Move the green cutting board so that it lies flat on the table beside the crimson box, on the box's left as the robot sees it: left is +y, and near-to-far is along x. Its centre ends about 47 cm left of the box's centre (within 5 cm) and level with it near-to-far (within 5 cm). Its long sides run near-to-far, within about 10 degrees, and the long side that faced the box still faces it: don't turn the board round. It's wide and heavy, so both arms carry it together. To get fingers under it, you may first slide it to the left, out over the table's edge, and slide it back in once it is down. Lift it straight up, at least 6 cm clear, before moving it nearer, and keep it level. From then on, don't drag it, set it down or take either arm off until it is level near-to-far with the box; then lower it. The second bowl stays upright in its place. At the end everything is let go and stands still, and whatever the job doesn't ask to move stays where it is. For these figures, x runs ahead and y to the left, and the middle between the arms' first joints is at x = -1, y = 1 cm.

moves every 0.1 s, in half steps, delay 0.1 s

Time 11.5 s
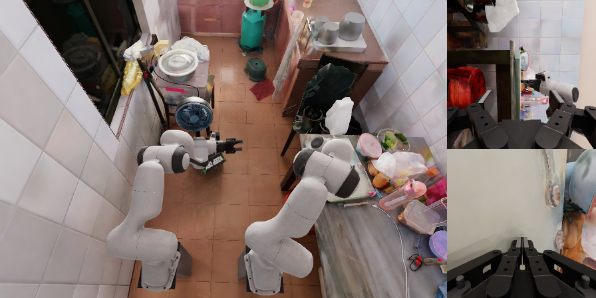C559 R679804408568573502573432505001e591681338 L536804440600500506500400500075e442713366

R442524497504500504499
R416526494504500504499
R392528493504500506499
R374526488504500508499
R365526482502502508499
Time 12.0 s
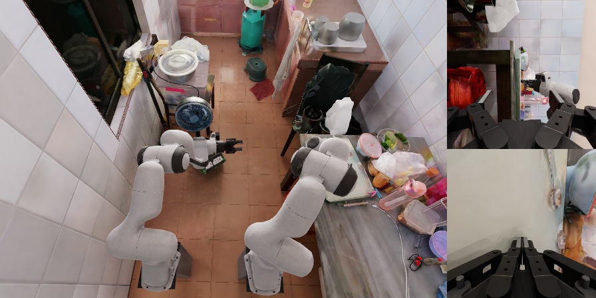C559 R673804410570572503572430505001e587680338 L536804440600500506500400500075e442713366

R363522476502502510499
R365526472500502510499
R367522468500502510499
R369518466500504508499
R369522464500504508499
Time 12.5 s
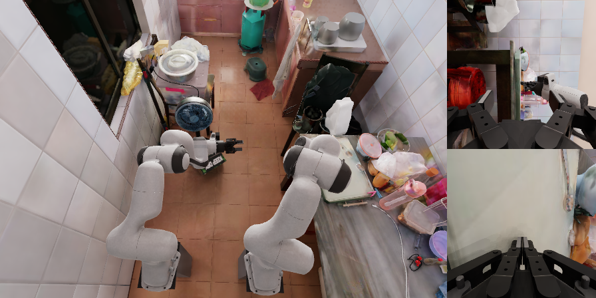C559 R656804410569572504572431505001e581676338 L536804440600500506500400500075e442713366

R369522464500504508499
R371520464500504508499
R411522468500504508499e474480489
R445522476500504508499
R471522477500504510499
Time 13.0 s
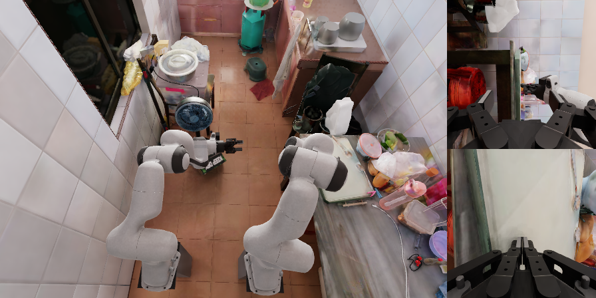C559 R646804411570572505571430506001e577673337 L536804440600500506500400500075e442713366

R493492480500506510499
R499466482500506510499
R485450481500502494540
R469438483503496480540
R437442475503492468540
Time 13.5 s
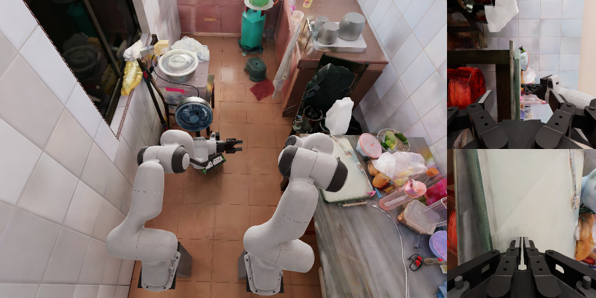C559 R646801410571570504570429505014e574671336 L536804440600500505500400500075e442713366

R411450468506492462540
R415460466505496468540
R411466464507496472540
R412468462507498474532
R418470462507498474523
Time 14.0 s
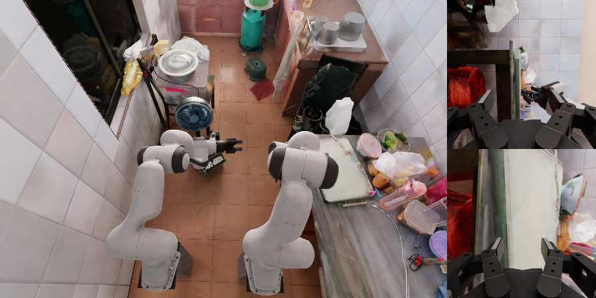C559 R632797408583555510554416508061e565668335 L536804440600500505500400500075e442713366

R412472462507496476514
R409474464507496476500
R415476464507496478500
R439476469507498484500
R449478472505500488500
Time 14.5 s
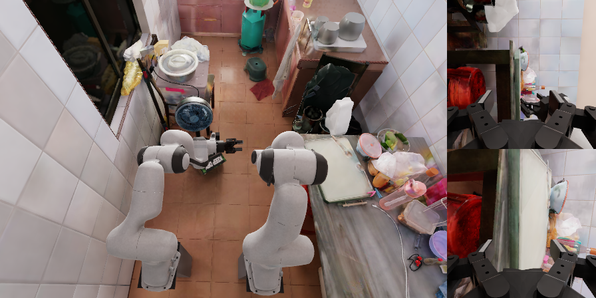C559 R616796405590542514542409508075e557667335 L536804440600500505500400500075e442713366

R461480474504502490500
R463484474504502492500
R465488474504504492500
R467492475504504494500
R471494475504504494500
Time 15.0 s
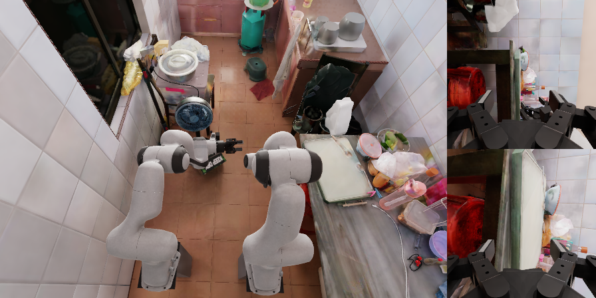C559 R610795404591538516537407508075e554667336 L536804440600500505500400500075e442713366

R475498477504504496500
R477502477504504496500
R477502477502506494500
R481506477502506494500
R485506479502506496500
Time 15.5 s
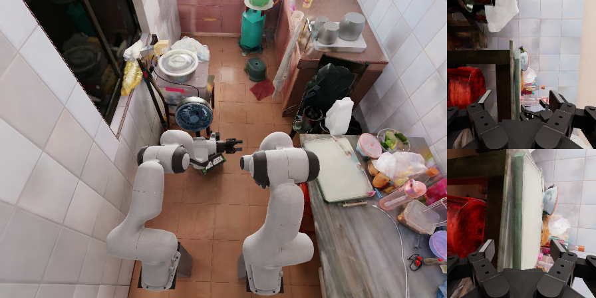C559 R606795403592535517534406508075e552668336 L536804440600500505500400500075e442713366

R491508482502506498500
R495510484502506498500
R497510484502506498500
R500500500500500500500
R500500500
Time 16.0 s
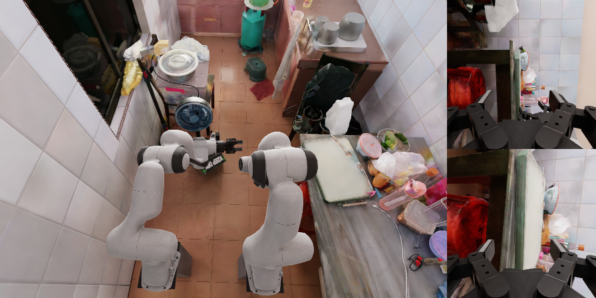C559 R605797402592535517534406508075e551668337 L536804440600500505500400500075e442713366

hold
hold
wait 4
R530494503500502506460
R558488507499504512460
R586484508499506518460
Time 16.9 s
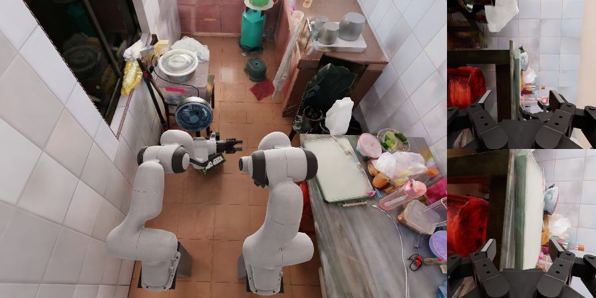C559 R607797403592536517535407507061e553668337 L536804440600500505500400500075e442713366

R574482505497504516460
R576478505497504518460
R572478507495502520460
R578478509495502522469
R560482507497502516479
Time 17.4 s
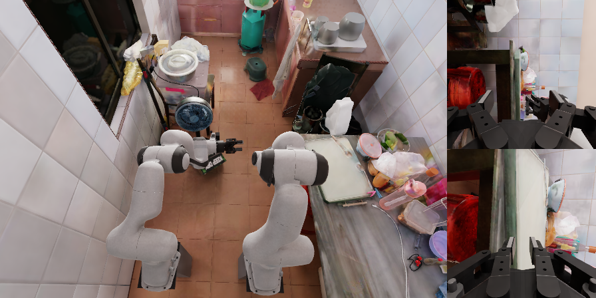C559 R623795404588545513545411507011e560666334 L536804440600500505500400500075e442713366

R566482507497502516489
R570486509497502518500
R580486512497502522500
R564486509497502518500
R570486509497502518499
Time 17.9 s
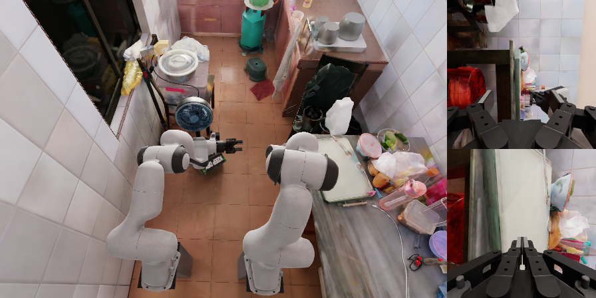C559 R638792406584554510554416506001e567666332 L536804440600500505500400500075e442713366

R570490509497502520499
R580492512497504522499
R562496509497504518499
R568502511497504518499
R571510513497504518499
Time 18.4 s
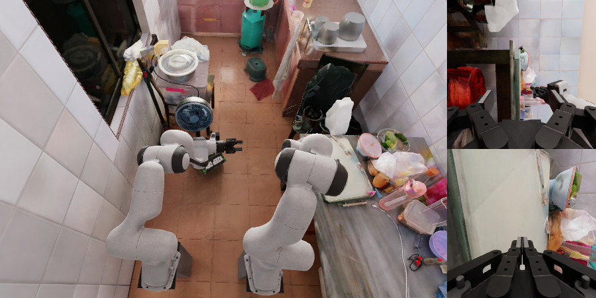C559 R650790406579561508560421505001e573666331 L536804440600500505500400500075e442713366

R581516518497504520499
R565516517497504516499
R571522517497502516499
R575528519499502518499
R585532522499502520499
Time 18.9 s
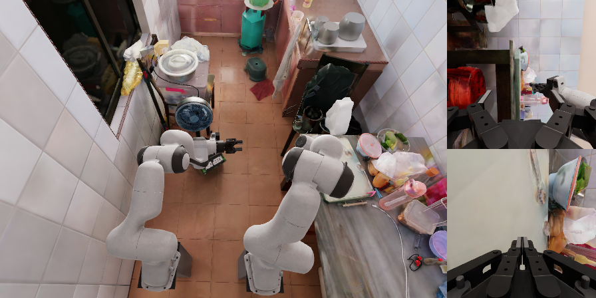C559 R663791407574568505567426504001e579670332 L536804440600500505500400500075e442713366

R569526519499502516499
R563534519499500512499
R551540520499500512499
R541540522502500510499
R535542522502500508499
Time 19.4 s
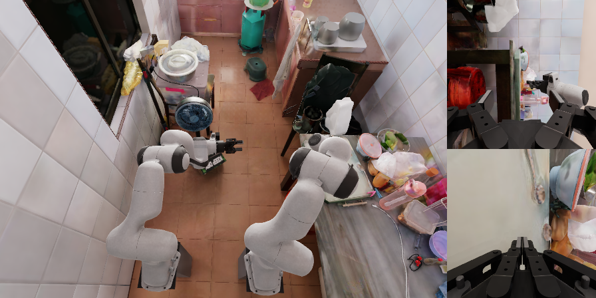C559 R675796408569572502572431504001e586675335 L536804440600500505500400500075e442713366

R529540519502498508499
R519532519502498506499
R509528514502498506499
R501524512
R498522510
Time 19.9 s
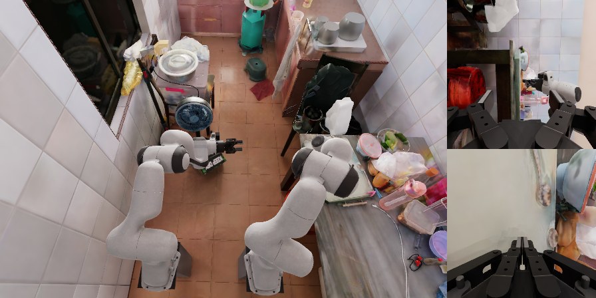C559 R678802408568573502573432504001e589680337 L536804440600500505500400500075e442713366

R496520508
R494518506
R492518506
R494514506
R494510508
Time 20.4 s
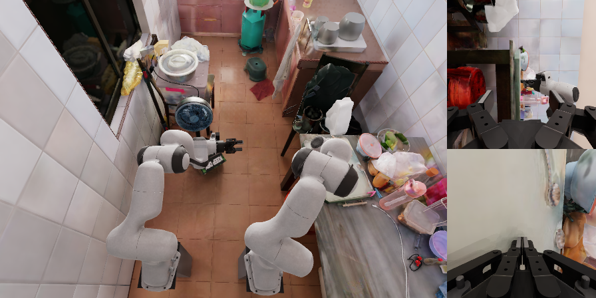C559 R678804408567574502574433505001e590681338 L536804440600500505500400500075e442713366

R494510508
R494510508
R494510508
R494510508
R494510506
R494510506
R494510506
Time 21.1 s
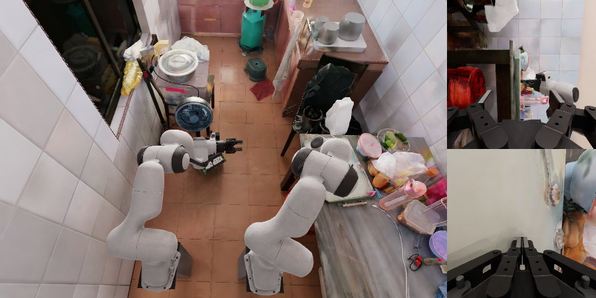C559 R678804408567574502574433504001e590681338 L536804440600500505500400500075e442713366

R490518506
R486532503
R478550503
R470568503
R456580502
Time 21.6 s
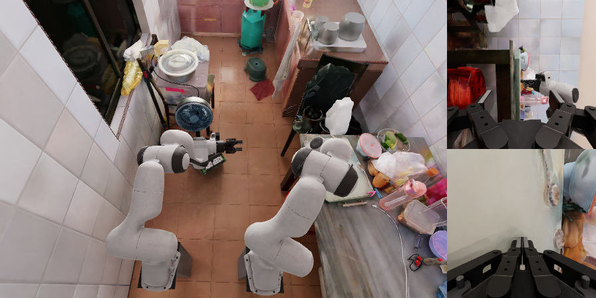C559 R677804408569573503573431503001e589681338 L536804440600500505500400500075e442713366

R440590501500500506499
R416590500500500508499
R392592501500500510499
R368592500499500514499
R374596496499500516499
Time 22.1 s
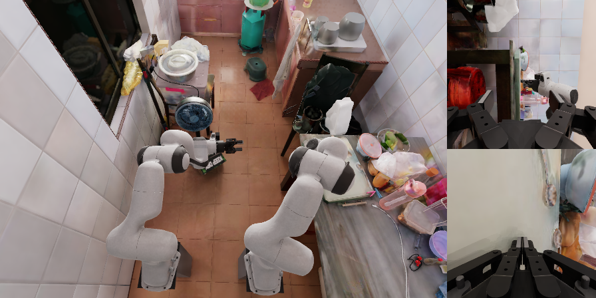C559 R676804409573569504569427503001e587682340 L536804440600500505500400500075e442713366

R380604491499500518499e481520527
R384606489499500518499
R390602487497500522499
R393610485497500522499e489524526
R395612483497500522499
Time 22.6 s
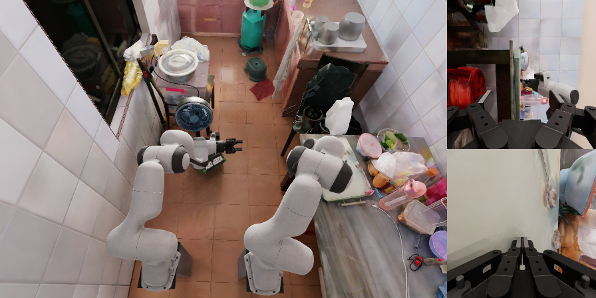C559 R674804410574567504567426503001e586681341 L536804440600500505500400500075e442713366

R395610483499500522499e491524526
R397610483499500522499
R397608483499500524499
R401606482497500524499
R403608482499502524499
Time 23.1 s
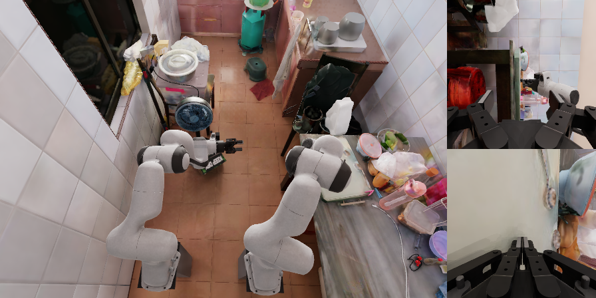C559 R673804410574567504567426503001e585681341 L536804440600500505500400500075e442713366

R403604480499502524499
R403602480499502524499
R500500500500500500499
hold
R500500500
hold
R498504500500500506499
R496514498500500510499
R494522498499500516499
R492532498497500522499
R490538496497500526499
R488546495497500526499
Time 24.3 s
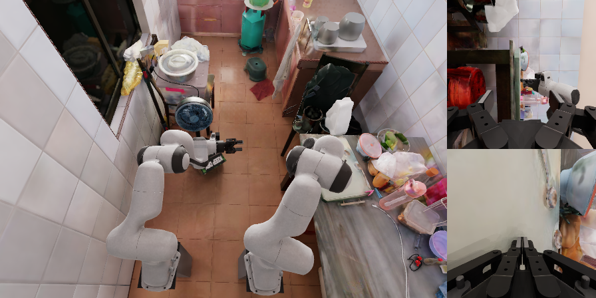C559 R673804410571570504570429502001e586681340 L536804440600500505500400500075e442713366

R486550495497498522499
R484554495497498518499
R482556495497498514499
R482560495497498514499
R482562495497498514499
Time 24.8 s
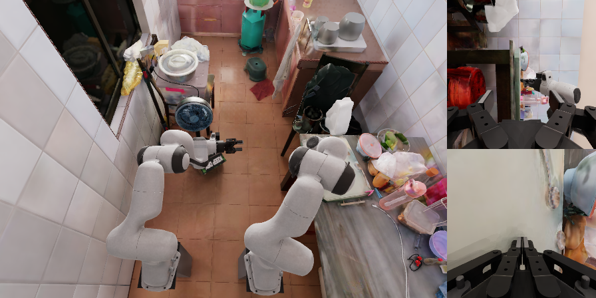C559 R673804410568573504573432503001e587681339 L536804440600500505500400500075e442713366

R480564495497498514499
R452574492497498514499
R425584487497498514499
R417588486497498514499
R389592483497500514499
R391596483497502516499
R393598481497502518499
R373598476497502520499
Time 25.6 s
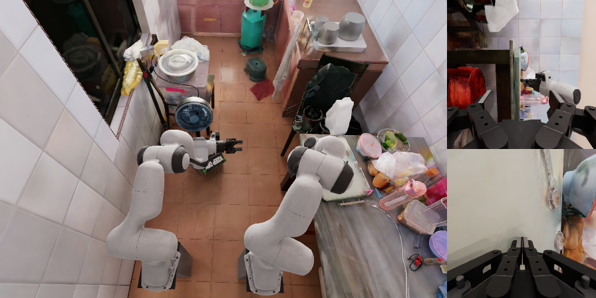C559 R671804411571571504571429503001e586681340 L536804440600500505500400500075e442713366

R379598475497502520499
R385598473497502522499
R387606471497502522499e487516519
R389610469497502522499
R393612469497502522499
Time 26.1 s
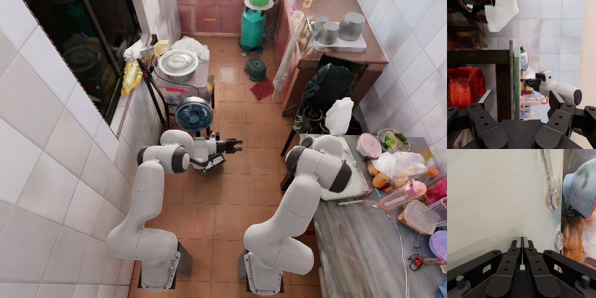C559 R669804412571570505570429504001e584680340 L536804440600500505500400500075e442713366

R397620467497502522499e493528526
R399622468497502522499
R399620468495502524499
R399622468495502524499
R401622468495502526499
